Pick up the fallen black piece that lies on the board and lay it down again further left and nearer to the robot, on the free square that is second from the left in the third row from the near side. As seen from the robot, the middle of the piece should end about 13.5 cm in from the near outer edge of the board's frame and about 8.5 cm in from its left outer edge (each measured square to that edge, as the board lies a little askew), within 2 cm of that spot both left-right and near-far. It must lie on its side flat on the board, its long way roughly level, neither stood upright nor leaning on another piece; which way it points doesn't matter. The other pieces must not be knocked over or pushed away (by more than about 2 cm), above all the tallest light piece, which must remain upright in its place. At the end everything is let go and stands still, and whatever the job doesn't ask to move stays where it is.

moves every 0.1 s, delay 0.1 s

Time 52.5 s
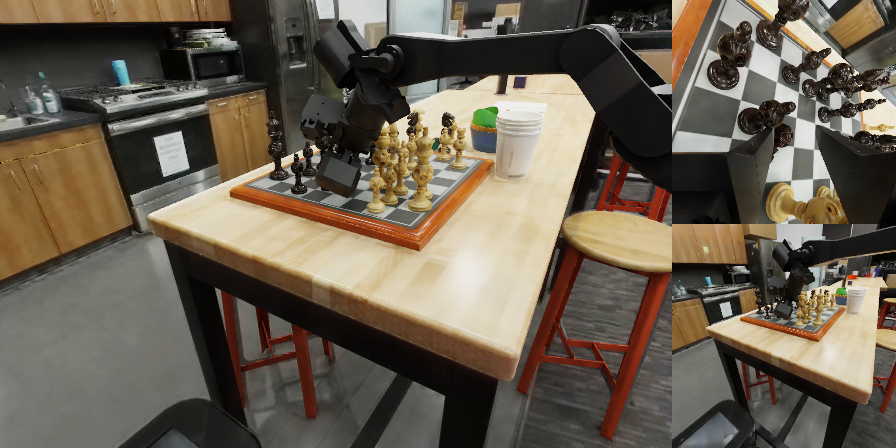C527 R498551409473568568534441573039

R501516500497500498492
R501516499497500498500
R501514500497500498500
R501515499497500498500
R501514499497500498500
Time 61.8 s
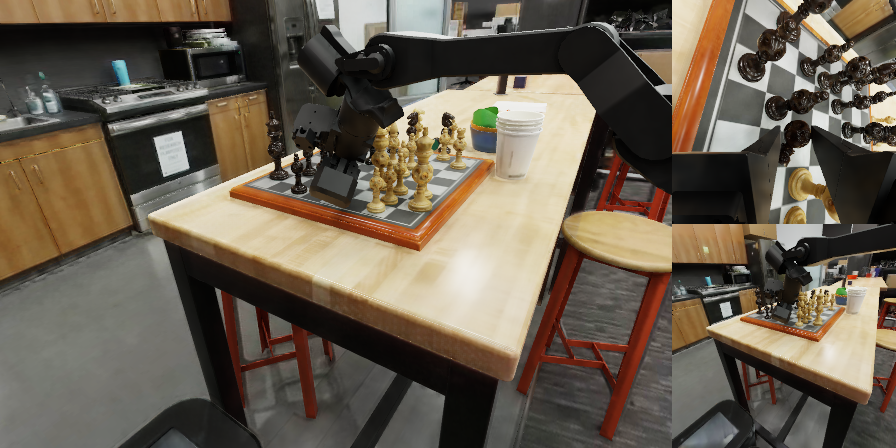C527 R498553402479571567534441574026

R503496497498505504500
R504498496497506504500
R506499497497507505500
R504498498498505503500
R504500499498504503500
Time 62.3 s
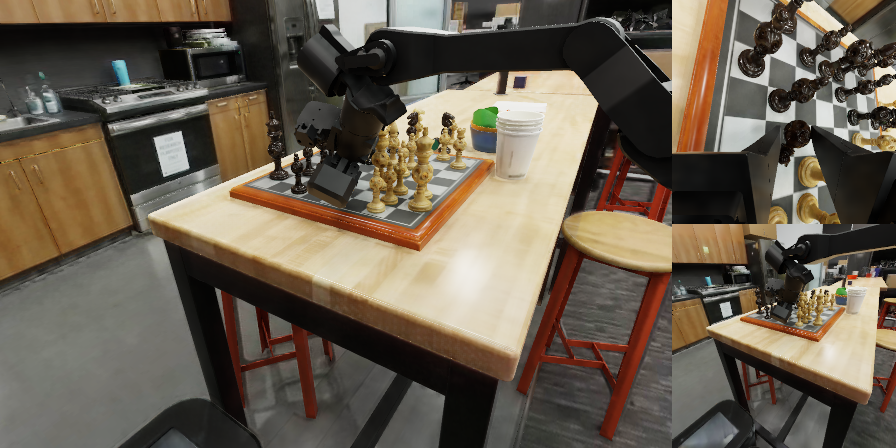C527 R500554400481573565544447573026

R503499499498504503500
R504501499497505503500
R503499500498505503500
R503500500498504503500
R502500499499504503500
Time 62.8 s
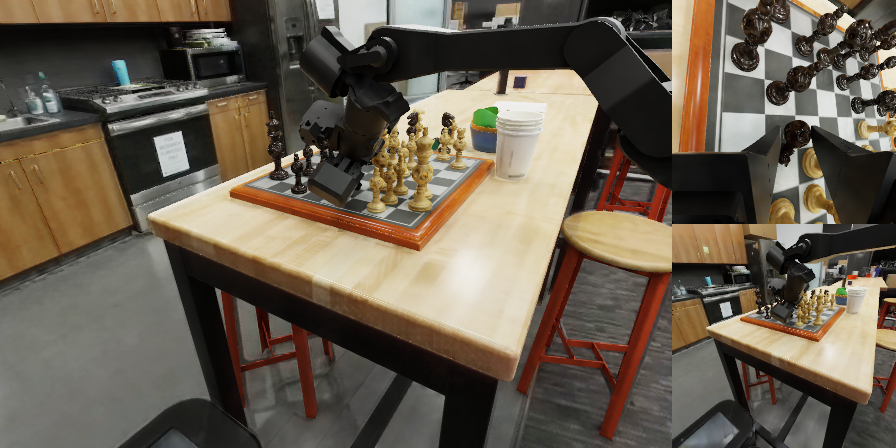C527 R502555399484576563551451571026

R503501499498504503500
R503500499498504503500
R502498500499504503500
R502498500499504502500
R502499500499504502500
